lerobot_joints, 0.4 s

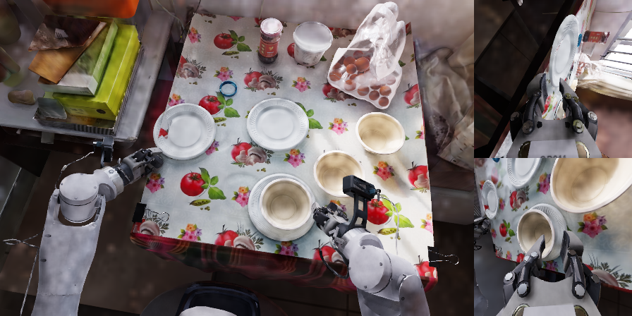R joints -95 -56 85 -134 -43 41 73, 398 -179 80, 61 33 -72, -6 -89 -46, 29. L joints 96 -75 -99 -99 1 29 -43, 491 268 30, 76 -43 -48, 42 -24 88, 22. Camera 181 -11 845, 38 7 -92, 17 -99 0
{"right_j1.pos": -94.9, "right_j2.pos": -56.0, "right_j3.pos": 85.3, "right_j4.pos": -133.8, "right_j5.pos": -42.8, "right_j6.pos": 41.1, "right_j7.pos": 73.1, "right_grip.pos": 23, "left_j1.pos": 95.7, "left_j2.pos": -74.6, "left_j3.pos": -98.7, "left_j4.pos": -99.5, "left_j5.pos": 0.7, "left_j6.pos": 28.6, "left_j7.pos": -43.1, "left_grip.pos": 18}

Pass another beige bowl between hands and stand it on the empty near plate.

{"right_j1.pos": -89.7, "right_j2.pos": -52.1, "right_j3.pos": 91.4, "right_j4.pos": -127.5, "right_j5.pos": -35.9, "right_j6.pos": 38.3, "right_j7.pos": 74.4, "right_grip.pos": 19, "left_j1.pos": 91.7, "left_j2.pos": -76.0, "left_j3.pos": -96.1, "left_j4.pos": -94.0, "left_j5.pos": 1.9, "left_j6.pos": 26.8, "left_j7.pos": -41.5, "left_grip.pos": 18}
